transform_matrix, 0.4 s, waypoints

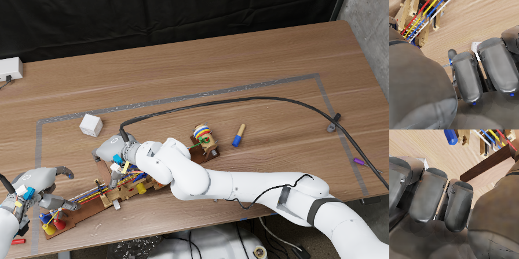R 447 242 186, -12 15 -98, -95 -30 7, 73, tips -72 -121 234, -71 -211 234, -30 -145 134, -9 -147 131, 10 -153 122. L 402 344 200, -8 -25 -96, 97 20 -14, 77, tips -72 124 225, -72 217 225, -30 153 127, -9 155 123, 10 161 115. Camera 47 80 1131, 46 -9 -88, -19 -98 0
right matrix: 0.282 -0.952 -0.119 0.447 -0.942 -0.299 0.151 0.242 -0.180 0.069 -0.981 0.186; gripper: 0.073; thumb: -0.072 -0.121 0.234; index: -0.071 -0.211 0.234; middle: -0.030 -0.145 0.134; ring: -0.009 -0.147 0.131; little: 0.010 -0.153 0.122
left matrix: -0.229 0.970 -0.082 0.402 0.946 0.201 -0.254 0.344 -0.230 -0.136 -0.964 0.200; gripper: 0.077; thumb: -0.072 0.124 0.225; index: -0.072 0.217 0.225; middle: -0.030 0.153 0.127; ring: -0.009 0.155 0.123; little: 0.010 0.161 0.115

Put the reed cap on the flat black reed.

right matrix: 0.280 -0.953 -0.115 0.440 -0.943 -0.296 0.151 0.278 -0.178 0.066 -0.982 0.158; gripper: 0.030; ring: -0.009 -0.147 0.130
left matrix: -0.229 0.970 -0.083 0.402 0.946 0.202 -0.255 0.344 -0.230 -0.137 -0.963 0.200; gripper: 0.080; thumb: -0.072 0.125 0.225
